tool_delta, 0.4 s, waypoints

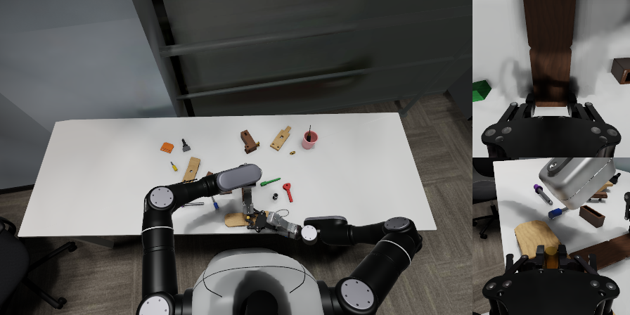R 28 1119 249, -91 25 33, 34 1 94, 16. L 17 1140 419, -2 97 26, -100 0 -5, 37. Camera 1159, -2 90 43, 100 2 0

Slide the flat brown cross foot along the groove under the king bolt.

R505499499500500500484 L500500500500500500463
